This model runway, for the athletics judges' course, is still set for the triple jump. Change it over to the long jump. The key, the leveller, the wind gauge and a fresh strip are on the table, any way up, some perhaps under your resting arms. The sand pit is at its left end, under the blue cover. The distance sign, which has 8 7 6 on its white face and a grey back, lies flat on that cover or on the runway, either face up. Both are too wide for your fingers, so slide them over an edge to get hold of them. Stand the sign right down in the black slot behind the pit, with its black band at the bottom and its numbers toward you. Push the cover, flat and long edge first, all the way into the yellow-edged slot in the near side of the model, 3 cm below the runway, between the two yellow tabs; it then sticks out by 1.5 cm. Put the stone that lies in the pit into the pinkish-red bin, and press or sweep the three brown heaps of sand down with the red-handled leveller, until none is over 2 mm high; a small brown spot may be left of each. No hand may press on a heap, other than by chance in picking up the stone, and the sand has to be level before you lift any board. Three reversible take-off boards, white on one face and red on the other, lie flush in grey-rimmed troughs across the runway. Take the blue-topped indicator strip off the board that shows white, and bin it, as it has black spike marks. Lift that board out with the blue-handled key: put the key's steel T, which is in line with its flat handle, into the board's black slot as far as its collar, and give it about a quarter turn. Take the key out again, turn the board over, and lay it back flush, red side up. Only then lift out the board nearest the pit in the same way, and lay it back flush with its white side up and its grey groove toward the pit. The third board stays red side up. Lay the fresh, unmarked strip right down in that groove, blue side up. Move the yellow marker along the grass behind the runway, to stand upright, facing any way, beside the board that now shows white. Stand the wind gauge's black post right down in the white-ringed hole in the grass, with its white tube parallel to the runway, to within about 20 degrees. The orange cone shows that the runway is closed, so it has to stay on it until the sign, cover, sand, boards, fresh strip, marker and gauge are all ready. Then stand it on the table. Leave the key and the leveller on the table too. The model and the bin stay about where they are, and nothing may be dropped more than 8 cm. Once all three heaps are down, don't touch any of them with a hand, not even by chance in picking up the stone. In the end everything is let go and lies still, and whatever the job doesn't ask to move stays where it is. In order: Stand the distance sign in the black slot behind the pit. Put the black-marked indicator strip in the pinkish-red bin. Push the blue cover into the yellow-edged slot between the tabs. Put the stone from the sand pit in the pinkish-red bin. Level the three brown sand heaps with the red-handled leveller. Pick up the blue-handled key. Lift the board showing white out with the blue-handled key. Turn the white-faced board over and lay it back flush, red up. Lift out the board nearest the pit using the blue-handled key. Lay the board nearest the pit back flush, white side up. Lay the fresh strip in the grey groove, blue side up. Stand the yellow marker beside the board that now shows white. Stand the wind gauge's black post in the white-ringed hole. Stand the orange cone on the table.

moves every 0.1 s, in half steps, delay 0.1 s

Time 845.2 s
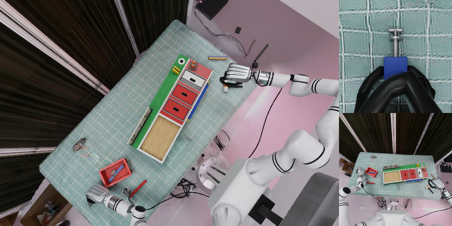C582 R567742324458581460411471534006e653660293 L404781183481595477423500564035e480687161

R433488466507508487540 L498446504
R439494471506510485528 L506440518507500499490
R438494462503510485519 L520440532514500495490
R433492456500510487508 L525436539515500493490
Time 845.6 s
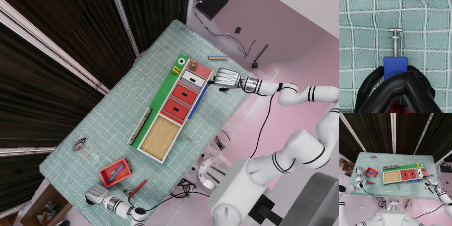C582 R555741319466590471409476534053e655663292 L406772185483596479424500565035e477678160

R453496468500508490500e429468558 L510456523509498498490
R455502472503510485500e405466566 L514460525510498497490
R450502475505512484500 L529456534512498493490
R438492472507510487500 L530444545515498493490
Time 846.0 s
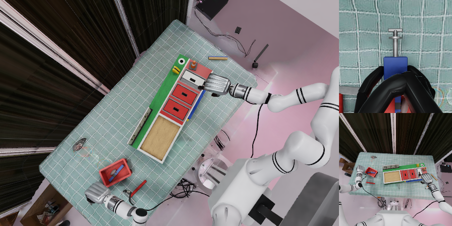C582 R544740313472593476409482537055e642660301 L411764191488598487423499564035e475668159

R458496479504506492500 L516458531512498496490
R486500488 L522462531512498496490
L531458537515498493490
L538450549517498492490
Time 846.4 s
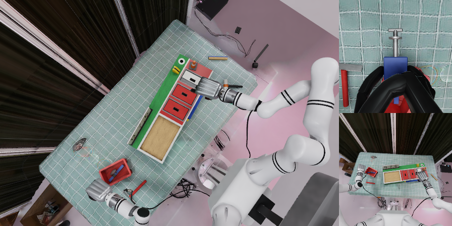C582 R538739310476595480409486540055e628660307 L419755199494600497422497563035e475659159

L521462530512498496490
L525464532514498495490
L534462537515496493490
L541456549518496491490
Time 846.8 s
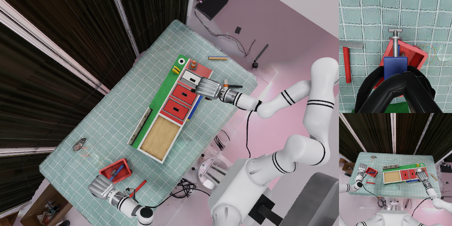C582 R538739310476595480409486540055e628660307 L425748206499600507421495561035e476652159

L527468535514498495490
L527470532514498495490
L538470542517496492490
L546464553518496491490
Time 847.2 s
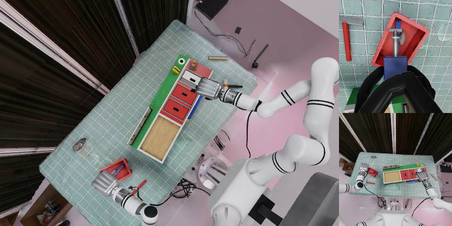C582 R538739310476595480409486540055e628660307 L431743212504599516419494559035e476649159

L530474535514498495490
L529476534514498495490
L539474541517494492490
L549472553520496490490
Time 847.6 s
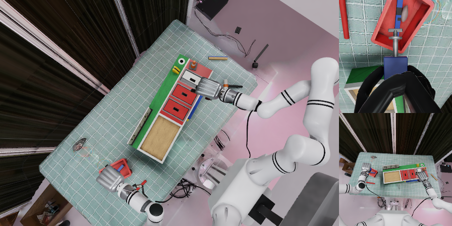C582 R538739310476595480409486540055e628660307 L440738221510595528417493555035e477646161

L533480535514498495490
L534486534512496493490
L544484544517496492490
L554482557520498490490
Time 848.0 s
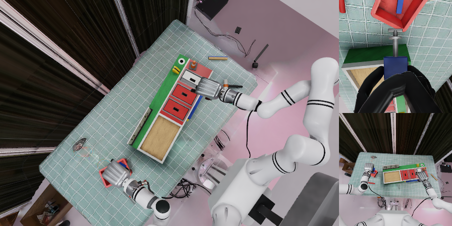C582 R538739310476595480409486540055e628660307 L449734229515591539415492552035e477647164

L535488536512498493490
L535490536514496492490
L544490544518496491490
L556490555520498490490
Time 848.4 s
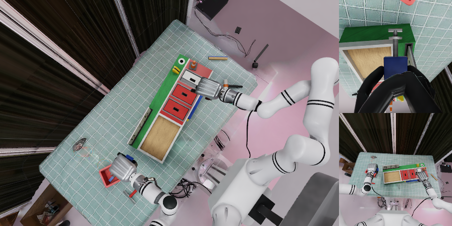C582 R538739310476595480409486540055e628660307 L455733236519586547413492549035e477649167

L537492537514498495490
L535496536514498495490
L543496545517496492490
L554496557520498490490
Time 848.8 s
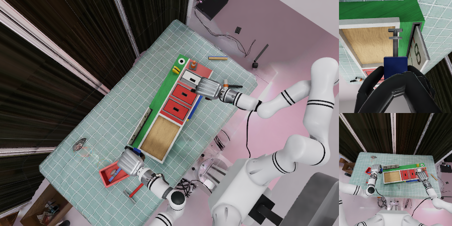C582 R538739310476595480409486540055e628660307 L464732244522579557412491547035e477654172

L535496539514498492490
L534500537512498493490
L541500547517498492490
L557502557520500490490
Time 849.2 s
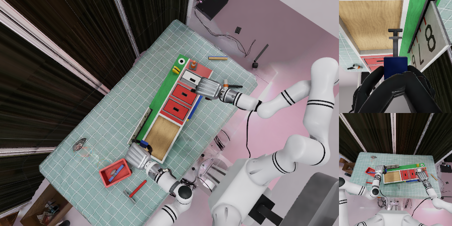C582 R538739310476595480409486540055e628660307 L474732254527569567411492544035e479661179

L535500539514500495490
L533502540512500493490
L540504548517498492490
L553506558520500490490
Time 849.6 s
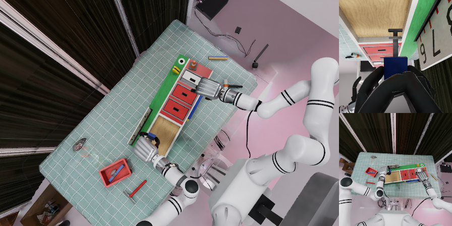C582 R538739310476595480409486540055e628660307 L480733262530562573410493543035e481667184

L535504539512500493490
L532506538512502493490
L538508549515502491490
L550512558516504488490
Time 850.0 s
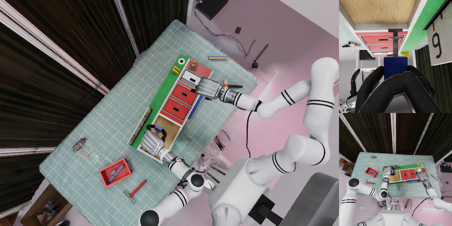C582 R538739310476595480409486540055e628660307 L488735270533552579409494542035e485674189

L536506540511502491490
L533508540512502493490
L538510552514504492490
L547514557514506489490
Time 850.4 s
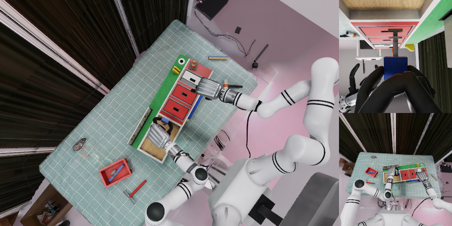C582 R538739310476595480409486540055e628660307 L496737279537542583410496543035e490680193

L533508543511504491490
L526508533508504494490
L521506534508504494490
L522506531507504492490
